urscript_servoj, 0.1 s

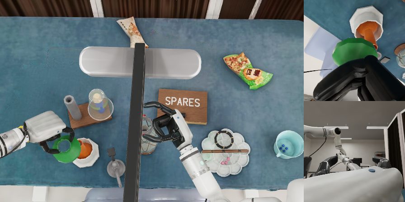R joints 30 -99 19 -109 -77 66 38, 352 0 317, -1 87 50, 100 1 1, 79, tips -1 83 135, -11 152 147, -18 70 92, -34 75 80, -51 77 69. L joints -61 -54 34 -87 102 73 -29, 327 253 175, -34 -35 -87, 70 -72 2, 41, tips -1 94 123, 16 131 147, 20 69 88, 37 74 78, 53 77 69. Camera 7 -18 1209, 42 0 -91, 0 -100 0
servoj([0.5209, -1.7364, 0.3240, -1.9034, -1.3505, 1.1542, 0.6678]) # right
rq_move(63) # right
set_thumb([-0.001, 0.083, 0.135]) # right
set_index([-0.011, 0.152, 0.147]) # right
set_middle([-0.018, 0.070, 0.092]) # right
set_ring([-0.034, 0.075, 0.080]) # right
set_little([-0.051, 0.077, 0.069]) # right
servoj([-1.0693, -0.9468, 0.6015, -1.5229, 1.7810, 1.2814, -0.5040]) # left
rq_move(154) # left
set_thumb([-0.001, 0.094, 0.123]) # left
set_index([0.016, 0.131, 0.147]) # left
set_middle([0.020, 0.069, 0.088]) # left
set_ring([0.037, 0.074, 0.078]) # left
set_little([0.053, 0.077, 0.069]) # left

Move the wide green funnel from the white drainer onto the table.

rq_move(47) # right
servoj([-0.9476, -0.9685, 0.6080, -1.4873, 1.7784, 1.3410, -0.4668]) # left
rq_move(199) # left
set_index([0.016, 0.130, 0.147]) # left
